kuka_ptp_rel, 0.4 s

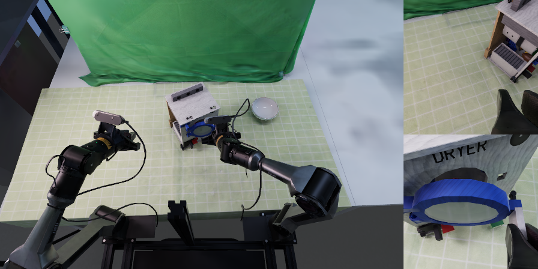R joints 50 87 -54 -56 32 77, 313 -71 149, 68 11 -72, 17 -98 1, 7. L joints -21 46 -56 3 56 -4, 227 222 285, 68 -24 -69, -30 -95 3, 18. Camera -136 -10 934, 49 0 -87, 1 -100 0

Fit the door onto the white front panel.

R: PTP_REL {A1 -4.83, A2 -0.10, A3 1.17, A4 2.39, A5 -8.42, A6 -8.82}
R: GRIP(0.0)
L: GRIP(17.5)
